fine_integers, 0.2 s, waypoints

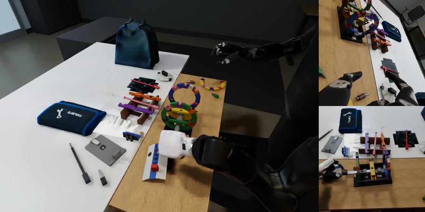R 361 -260 180, 58 67 -45, 71 -16 68, 40, tips 9 87 177, 9 147 190, -6 89 119, -24 94 123, -44 99 121. L 426 167 58, 8 -70 -71, 99 12 0, 17, tips -13 104 175, -12 146 178, 3 103 116, 23 104 115, 41 111 118. Camera 312 608 570, 28 -72 -63, -93 -36 0
36131,-26012,18014,17366,20314,16410,3975,876,8730,17713,887,14679,19013,-581,8915,11870,-2409,9408,12337,-4385,9858,12141,42639,16702,5805,16481,18488,-6688,1694,-1329,10391,17505,-1215,14597,17786,340,10345,11617,2256,10382,11527,4063,11145,11776

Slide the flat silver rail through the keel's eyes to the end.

36155,-25948,18019,17365,20320,16380,4430,881,8830,17691,889,14615,19007,-581,8916,11867,-2408,9410,12327,-4384,9858,12139,42650,15658,5799,16564,18412,-6689,0,-1332,10368,17510,-1215,14582,17781,340,10345,11617,2256,10382,11526,4063,11145,11775
